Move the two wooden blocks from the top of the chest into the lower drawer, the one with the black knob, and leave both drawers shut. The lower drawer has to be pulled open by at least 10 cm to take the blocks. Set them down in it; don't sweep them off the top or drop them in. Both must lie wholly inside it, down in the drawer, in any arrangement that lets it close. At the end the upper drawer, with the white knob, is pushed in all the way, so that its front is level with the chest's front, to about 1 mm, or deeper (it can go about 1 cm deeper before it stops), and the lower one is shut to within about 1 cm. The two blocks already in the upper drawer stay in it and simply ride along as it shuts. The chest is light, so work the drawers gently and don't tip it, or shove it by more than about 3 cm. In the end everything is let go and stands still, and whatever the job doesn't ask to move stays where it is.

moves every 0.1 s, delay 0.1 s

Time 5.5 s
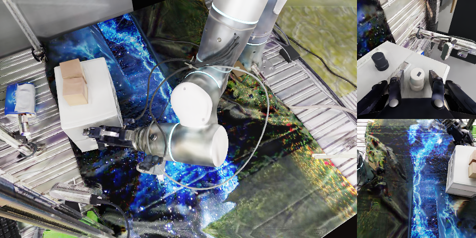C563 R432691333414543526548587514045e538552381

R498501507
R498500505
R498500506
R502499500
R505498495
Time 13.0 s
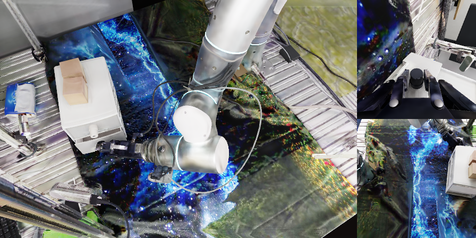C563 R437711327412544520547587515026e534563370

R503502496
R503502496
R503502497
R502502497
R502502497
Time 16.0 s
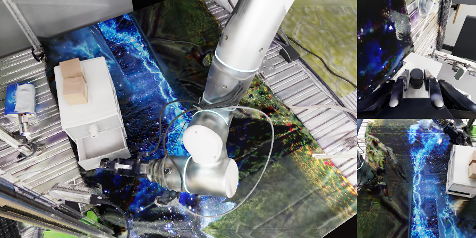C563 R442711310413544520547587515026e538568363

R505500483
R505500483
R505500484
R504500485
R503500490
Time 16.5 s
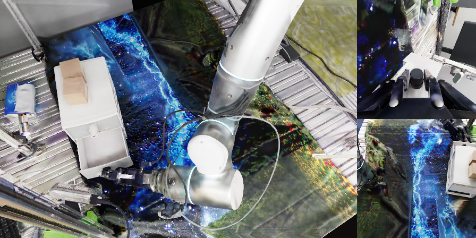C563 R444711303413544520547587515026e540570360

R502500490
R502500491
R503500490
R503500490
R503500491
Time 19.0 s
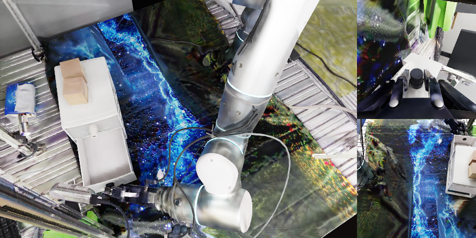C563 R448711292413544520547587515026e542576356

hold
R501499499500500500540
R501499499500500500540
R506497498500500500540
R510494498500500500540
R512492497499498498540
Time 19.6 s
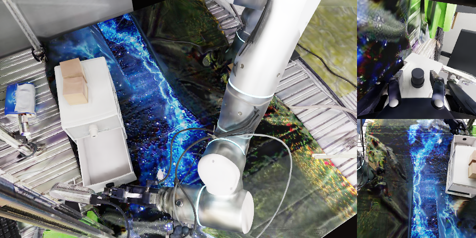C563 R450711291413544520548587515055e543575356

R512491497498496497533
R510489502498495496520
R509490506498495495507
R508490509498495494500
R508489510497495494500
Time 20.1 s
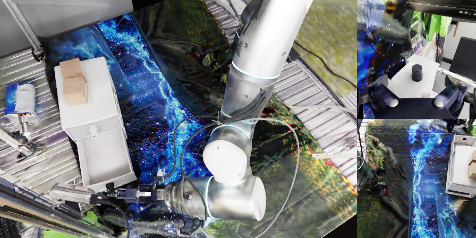C563 R457707289415552510553583516095e542565364

R507489511497495494500
R507489512498495494500
R507489512498495495500
R507489511497495495500
R508490512497495494500
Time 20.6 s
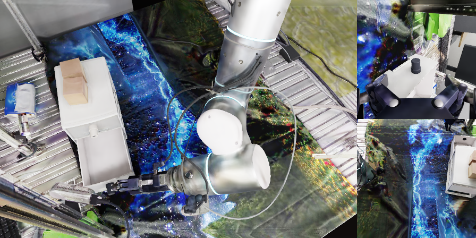C563 R461702292421561498559578518095e540554377

R506489513498495494500
R506488512498495495500
R507489510497495495500
R508489510497494494500
R506489512497495494500
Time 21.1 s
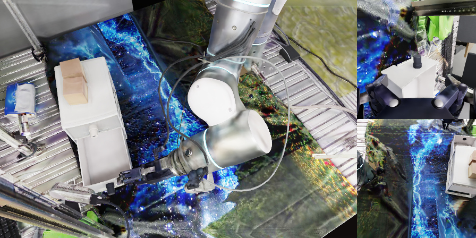C563 R466697295428568487565573521095e538547389

R503490511498497496500
R501495507
R500498503
hold
R499499502
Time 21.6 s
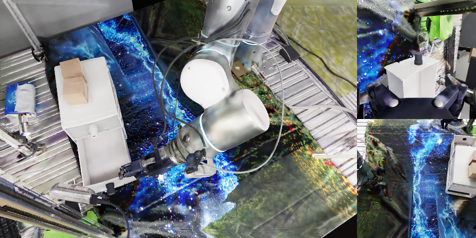C563 R467695297431571483567571522095e538543396

R499499502
R499499502
R499499501
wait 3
R495498501499501500500e499500501
R485492501496506500500e499500501
R469483504492514501500e498500502
R452473507487522502500e497501502
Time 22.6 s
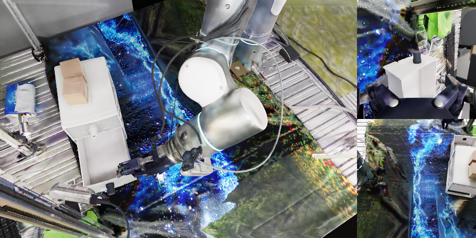C563 R462692299430570486569571511095e538543396

R441466511484527503500e496501502
R435461516481532503500e495501502
R431458524478536503500e494501503
R431457532476540504500e493502503
R435458540475543504500e493502503
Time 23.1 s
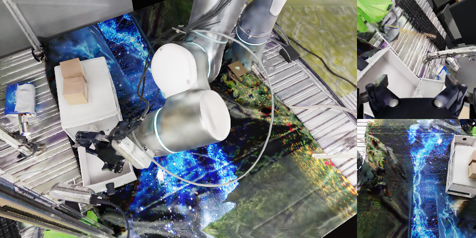C563 R434677310425566505557568453095e536543398

R443461545474544503500e493502504
R452465548473546503500e493501505
R462471551473547503500e492502505
R474477548473547503500e493502505
R486483544475546502500e493501506
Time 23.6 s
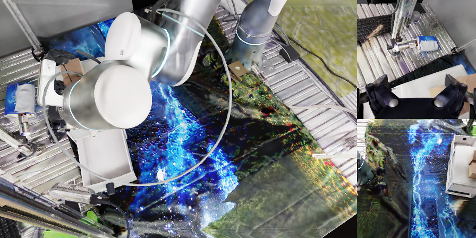C563 R412663338439572532488532406095e533544400

R496488537477544500500e493502505
R504492528478542498500e493502505
R511494518480540498500e494501505
R514494511482537497500e494501505
R518496502484532496500e495501504
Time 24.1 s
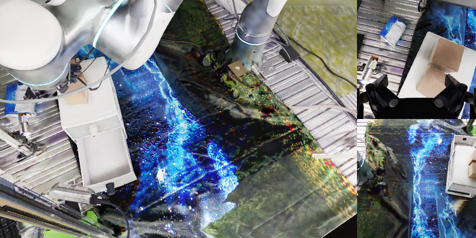C563 R417661356475589537417500444095e529544403

R517495497487528496500e495501504
R516495494489523496500e496501503
R513495492491518496500e496501503
R510496493494513497500e497501502
R505496495496507498500e498501501
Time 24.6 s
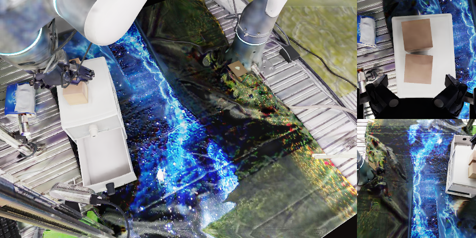C563 R425660355494596527402499481095e528545405

R503499496498502499500e499501499
R501500498
hold
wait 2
R500510502e498502499
R499529507e495503499
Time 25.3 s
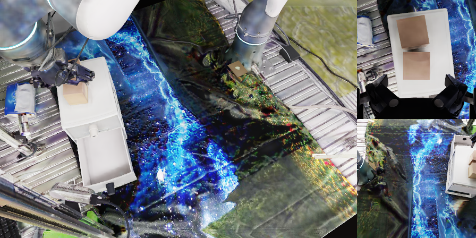C563 R425660354495597525402499483095e527545405

R500536512501499499500e494504499
R503526513502499498500e495503499
R503511507
hold
hold
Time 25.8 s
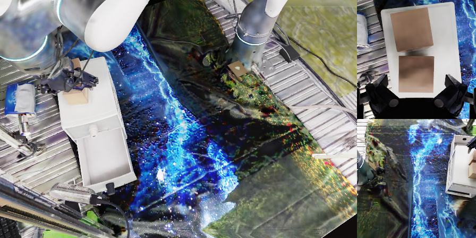C563 R425670356495597525402500482095e526546405

hold
R499499501500500500460
R499499501500500500460
R500499501500500500460
R500499500500500500460
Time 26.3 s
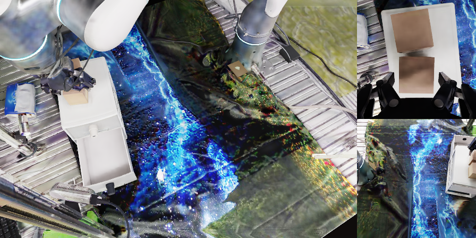C563 R425669356495597525402500482061e526546405

R500499500500500500460
R500500500500500500460
R500494500501500500460
R500488500501500500460
R499484497
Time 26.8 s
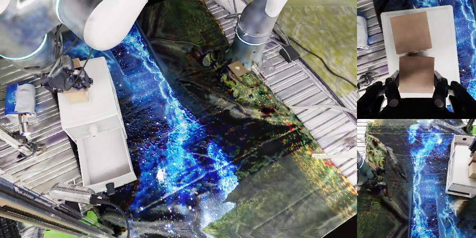C563 R426668357496596526402501482057e526545406

R498482497
R499488497
R499495497
R501499498
hold
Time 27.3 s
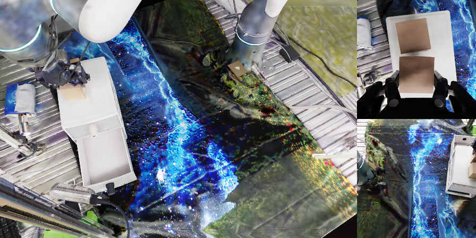C563 R425663357495596526402500482057e527545405

hold
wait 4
R517503446495496500490e499505486
R559509350488489498490e500517459
R554508368490488498490e500515464
R560505384491488496490e502514468
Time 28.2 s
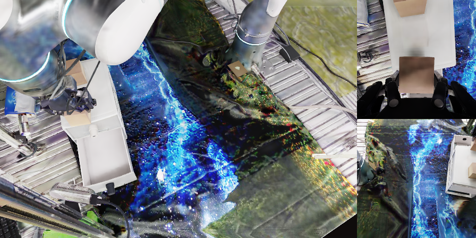C563 R443666318496599515404500470057e527548399

R520499453496497499490e499508485
R505499478
R499500497
R495500502
R496500501
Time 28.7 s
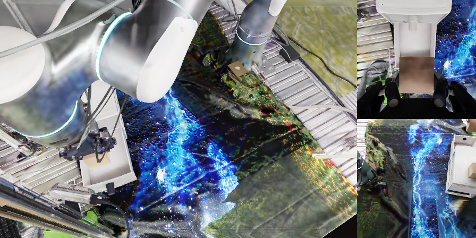C563 R448666307496599512405500468057e528550392

R497500501
R499501500
hold
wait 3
R496516504501501500490e497503497
R487554516504501502490e490512490
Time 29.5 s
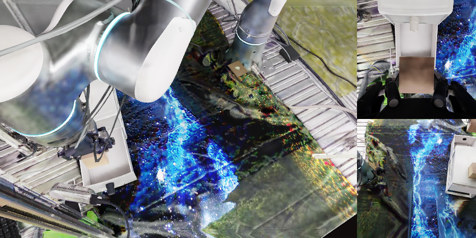C563 R446667306495599511405499469057e526552391

R482600536508501502490e482523481
R491631556512501500490e478531476
R502590547510501498490e485521484
R507572543508499498490e489518488
R500548523503498501490e493512492
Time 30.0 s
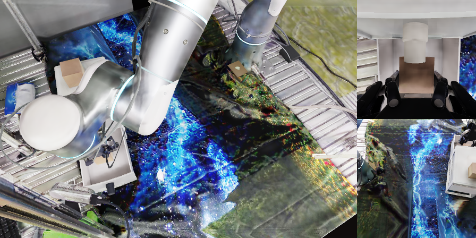C563 R440706321492597522405499469057e520561384

R506535521504500499490e495509494
R507516514503500499490
hold
R501498499
R501499499
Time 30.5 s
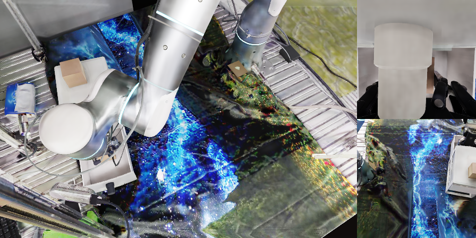C563 R441717327492597525405500468057e519563382

R501498499
hold
hold
hold
hold
R500500500500500499538
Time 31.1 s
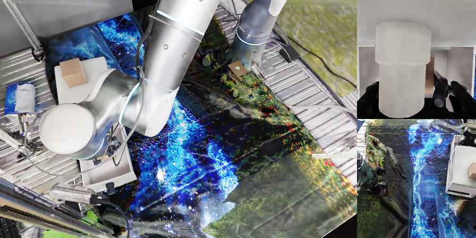C563 R441717326491597525405500468057e519563382

R500499500500500500538
R499494499499501500538
R500489500500500500530
R500491500500500500517
R500496498
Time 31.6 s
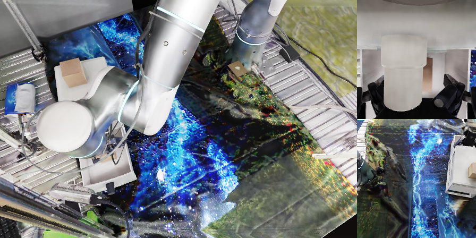C563 R441714327492596525405500469093e519562383

hold
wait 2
R501489498e502497503
R499462494e508488508
R497429487e515479514
R496407481e520474519
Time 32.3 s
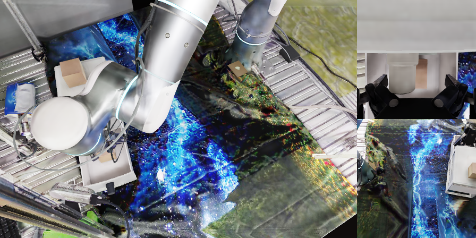C563 R442702328493596527405502469095e522558386

R500408480497500502500e519475519
R502435486497500501500e514483514
R501470492e506493506
R500494498
R501502501
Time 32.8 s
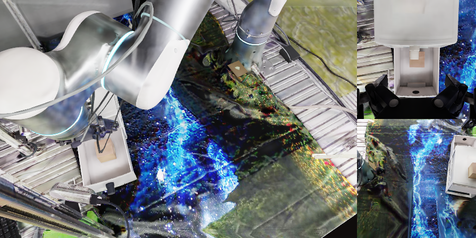C563 R442676322492597524405500469095e528550393

R501502501
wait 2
R496498507e499498504
R485492526498499498500e498493516
R471484551495499496500e498486531
R458474574493501496500e500481544
R455470588492502498500e504479550
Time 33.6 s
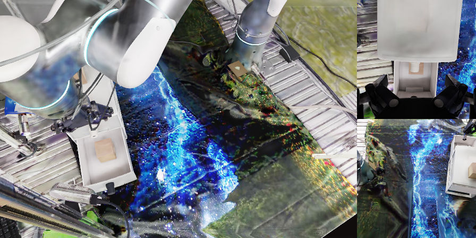C563 R436673334496598520406503465095e527548399

R462470590491501499500e510479551
R474474584491501499500e514481545
R483480569493501500500e514486535
R490487545496501500500e510491521
R498495517e505496508
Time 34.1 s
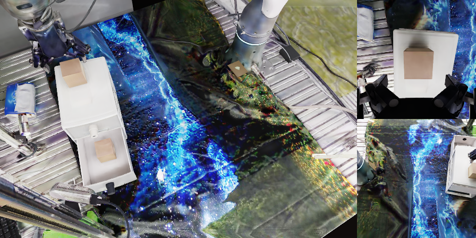C563 R420660372498600505407500464095e531539419

R501499502
hold
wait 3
R499510501e498501499
R498529502500498501500e493504497
R500537504e491505496
